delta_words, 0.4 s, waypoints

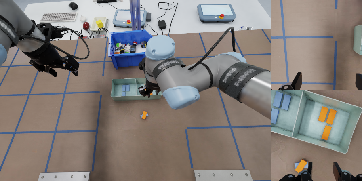R 53 553 237, 0 100 0, 95 1 30, 40. L -314 421 276, 0 100 0, 100 0 0, 89. Camera 696, -5 91 42, 100 5 0

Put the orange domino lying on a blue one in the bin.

R left 33 down 77 near 54 cw 25 close 1 L right 0 open 1
